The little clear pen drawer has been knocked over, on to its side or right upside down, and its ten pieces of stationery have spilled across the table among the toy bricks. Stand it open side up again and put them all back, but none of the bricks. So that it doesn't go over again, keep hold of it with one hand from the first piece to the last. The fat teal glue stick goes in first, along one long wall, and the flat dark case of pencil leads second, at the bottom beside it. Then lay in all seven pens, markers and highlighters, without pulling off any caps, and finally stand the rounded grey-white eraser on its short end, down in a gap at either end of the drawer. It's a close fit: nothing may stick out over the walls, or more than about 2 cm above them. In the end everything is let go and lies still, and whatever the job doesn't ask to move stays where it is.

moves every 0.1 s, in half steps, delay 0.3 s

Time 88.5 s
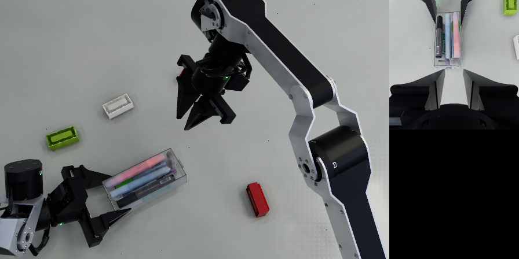C560 R492648336455583466452510587029 L461677313575553540453500588072

hold
hold
hold
L500498500500500500517
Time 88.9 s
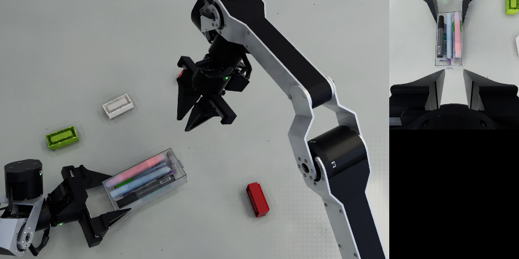C560 R492649336456582465451511587029 L461677313575553540453500588072

L500498500500500500517
L500494502500498500511
L500490504502498500500
L500472506504500500500
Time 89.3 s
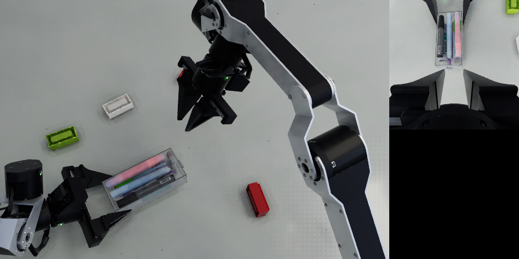C560 R492649336456582465451511587029 L461677313575553540453500588081

L502454506
L501432508
L501418512508500499500
L501432510506500498500
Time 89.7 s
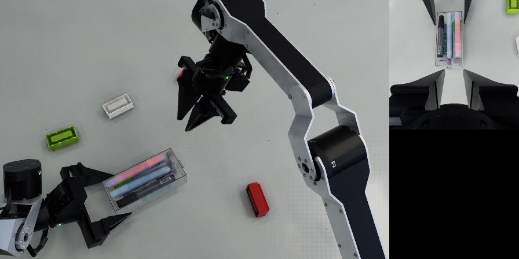C560 R492649336456582465451511587029 L460675312574554539453501588087

L500452506
L500474504
L500484504
L502490506
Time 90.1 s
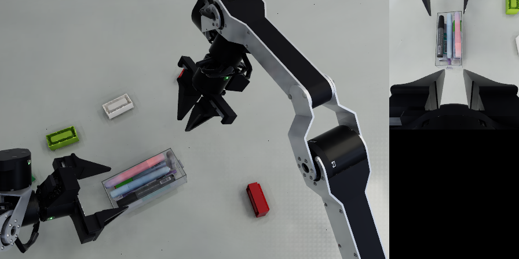C560 R492649336455582465451511587029 L461665312574554539453501588087

L502492504
L500492506
L500494504
L502494504
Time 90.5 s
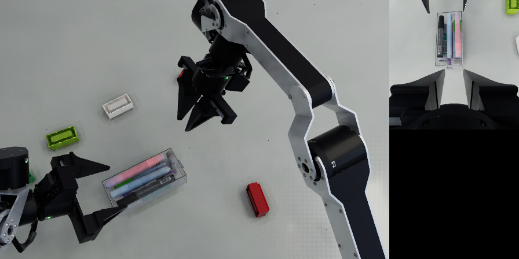C560 R492648336455582465451511587029 L461663312574554540453501588087

L500496502
hold
hold
hold
hold
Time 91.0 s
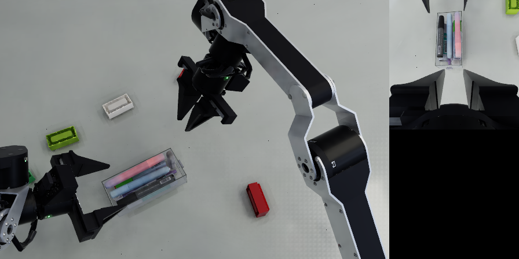C560 R492648336455582465451511587029 L461662312574553540453500588087

hold
hold
hold
hold
